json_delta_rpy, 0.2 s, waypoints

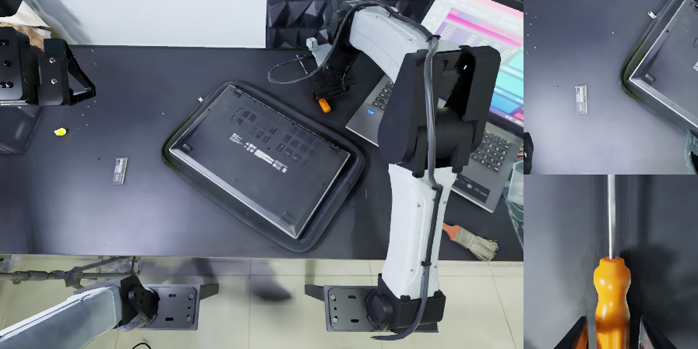R 501 -156 19, 14 6 -99, 35 -94 -1, 33. L 274 277 303, 46 0 -89, 2 -100 2, 98. Camera 55 2 557, 38 0 -93, 1 -100 0

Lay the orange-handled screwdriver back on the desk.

{"right": {"position": {"x": -0.3, "y": -0.1, "z": 16.3}, "rotation": {"roll": 0.0, "pitch": 0.1, "yaw": 0.0}, "grip": 0.35}, "left": {"position": {"x": -0.1, "y": -0.1, "z": 0.0}}}
